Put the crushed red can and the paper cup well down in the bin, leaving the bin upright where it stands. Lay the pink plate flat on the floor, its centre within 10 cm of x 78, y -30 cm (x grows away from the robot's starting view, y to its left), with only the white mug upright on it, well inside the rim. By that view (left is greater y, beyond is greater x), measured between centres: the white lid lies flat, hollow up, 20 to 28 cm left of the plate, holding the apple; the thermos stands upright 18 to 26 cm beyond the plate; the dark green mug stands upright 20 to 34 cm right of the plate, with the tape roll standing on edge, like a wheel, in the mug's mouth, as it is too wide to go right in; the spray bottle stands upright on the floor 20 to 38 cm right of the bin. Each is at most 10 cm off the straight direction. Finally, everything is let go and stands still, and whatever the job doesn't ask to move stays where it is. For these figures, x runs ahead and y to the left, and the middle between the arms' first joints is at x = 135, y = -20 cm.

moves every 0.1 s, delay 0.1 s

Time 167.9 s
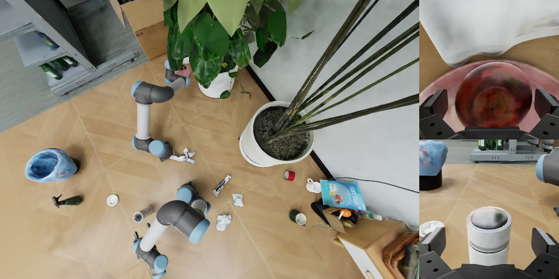C577 R383798167445525580582500557085 L430848517517582554596500470085

L502501501
hold
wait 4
L501499500500501500460
L501499500500501500460
L500500500500501500460
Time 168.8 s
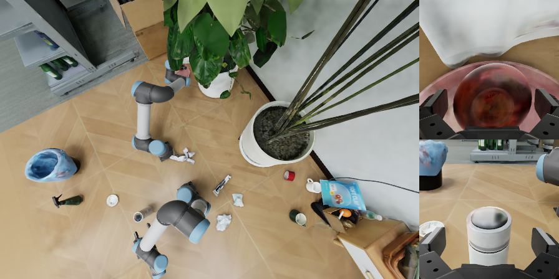C577 R383798167445525580582500557085 L431849517517582555595500470085

hold
L500500500500500500460
L500500499500500500460
L500500499500500500460
L500501499500500500460
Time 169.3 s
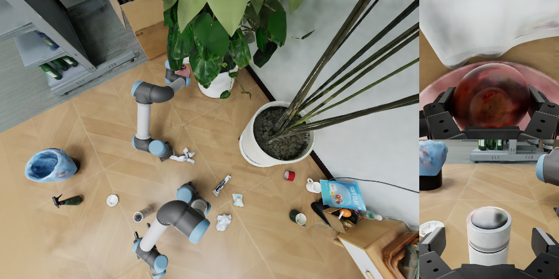C577 R383798167445525580582500557085 L431849517517582555595500470066

L499501499
L499501499
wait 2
L499500499
L499498499
L499492498
L498486498
L497472496
L496460496
L486449483500499500490
L477442471500498500490
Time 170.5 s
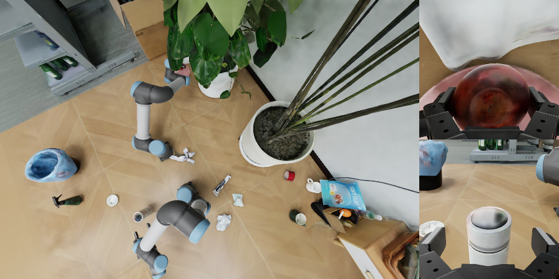C577 R383798167445525580582500557085 L430843516517582554595500470066

L468439460500497500490
L461438452500496500490
L458437448500495500490
L466452459501496500490
L465452458501496500490
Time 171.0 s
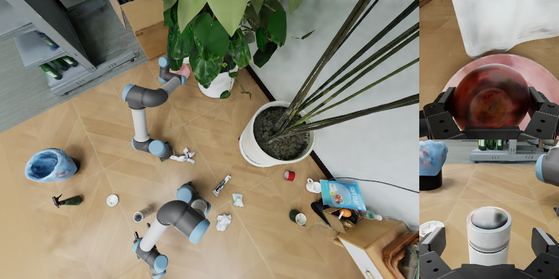C577 R383798167445525580582500557085 L421826504515582555596500473066

L464451457501496500490
L461447452500496500490
L458443448500496500490
L456441446500495500490
L466454458500496500490
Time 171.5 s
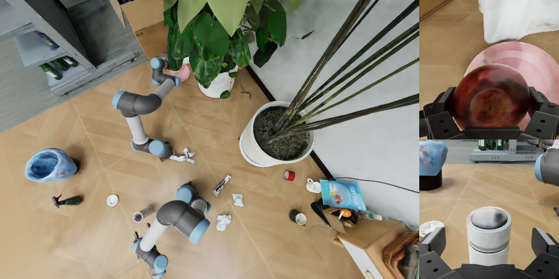C577 R383798167445525580582500557085 L410811491513582556597500477066

L466453457500496500490
L465452456500496500490
L461448452500496500490
L458444448500496500490
L467455458500497500490
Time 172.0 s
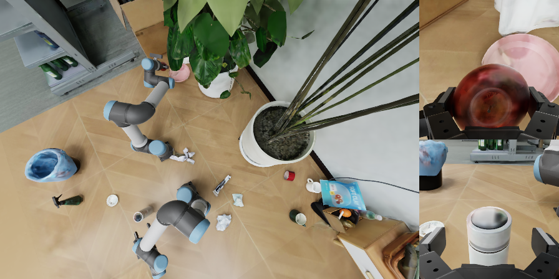C577 R383798167445525580582500557085 L399797478510582556598500481066

L477468470
L486481482
L493490490
L496494494
L497496496
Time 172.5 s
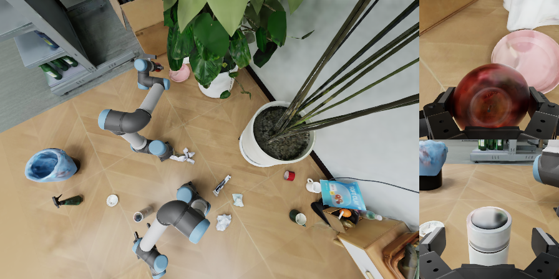C577 R383798167445525580582500557085 L394789471509582556599500483066

L498497497
L498497498
L499498498
L499498498
L499498498
L499498498
L499498498
L499498499
L499498499
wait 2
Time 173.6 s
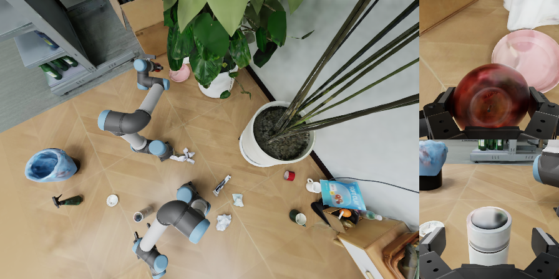C577 R383798167445525580582500557085 L393789470509582556599500483066

L496500500500499500490
L484502499500497500490
L467505497500494500490
L444508494499490500490
L419512489498486500490
L395516482497481500490
L373521472496477500490
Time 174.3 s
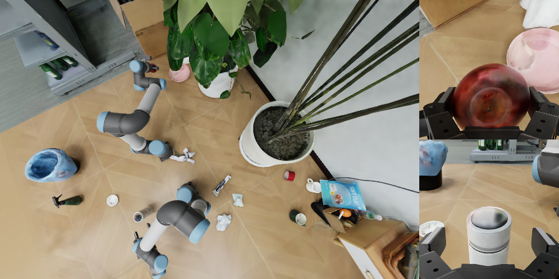C577 R383798167445525580582500557085 L378790468504583556600500492066

L397518475497481500490
L383521465496479500490
L369524451496475499490
L393520458497480499490
L375523441496476499490
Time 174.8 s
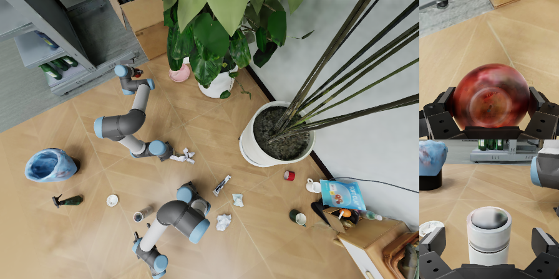C577 R383798167445525580582500557085 L342796458492585553599500515066

L407518453497482499490
L387522433496477499490
L414518446497482499490
L391523421496476499490
L417518437497481499490
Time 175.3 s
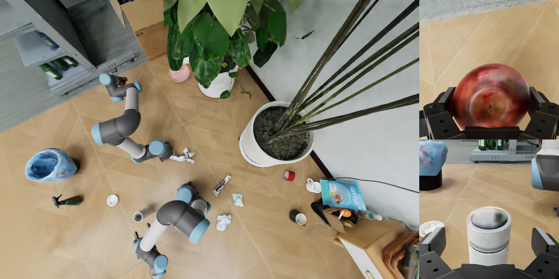C577 R383798167445525580582500557085 L311801441482586547593500536066

L395523408497475498490
L420519427497481498490
L401524395497474498490
L425519416497480498490
L410524383497474497490
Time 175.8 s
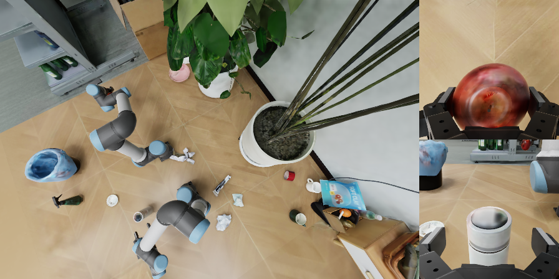C577 R383798167445525580582500557085 L285806419474588540584500554066

L433519407497479498490
L421524372497473497490
L442520400497479498490
L434525364497473497490
L452520393498479497490
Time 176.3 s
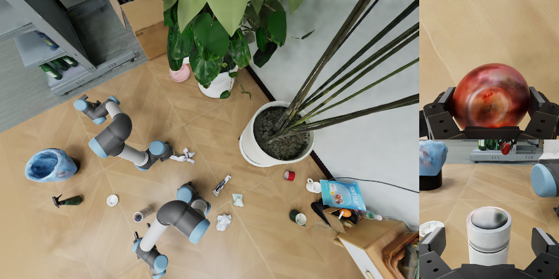C577 R383798167445525580582500557085 L261812384467590529567500575066

L449525357498473496490
L464519389498479497490
L464524354498473496490
L475519387498479497490
L480524353498473496490
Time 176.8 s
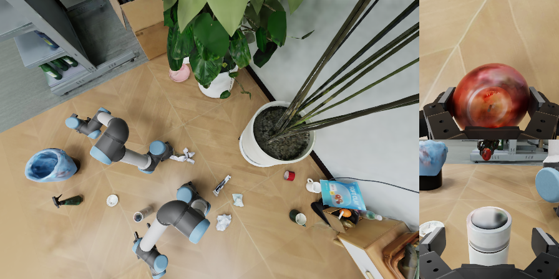C577 R383798167445525580582500557085 L247818345464591519545500589066

L487519386499479497490
L495523355499473496490
L499519388499479497490
L510523359499474496490
L510518392499480496490
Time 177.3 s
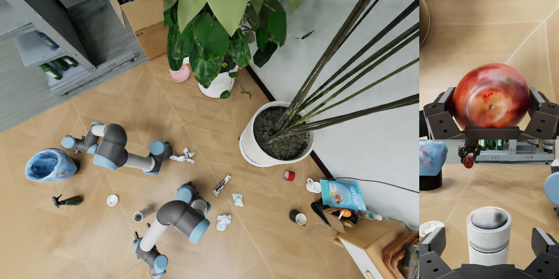C577 R383798167445525580582500557085 L244823310463593510525500597066

L522522365499475496490
L520517397500481496490
L534521374500476496490
L528517404500481497490
L543520384500477496490
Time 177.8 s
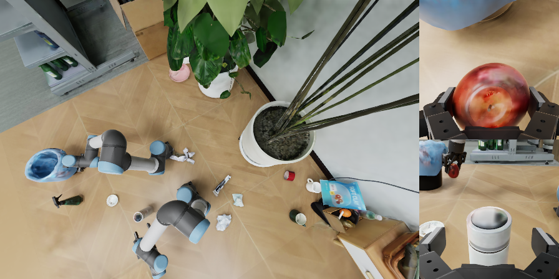C577 R383798167445525580582500557085 L251828271466594500499500600066

L557523371500473495490
L549519395500478496490
L561520388501476496490
L569521390501475496490
L557517414501480497490
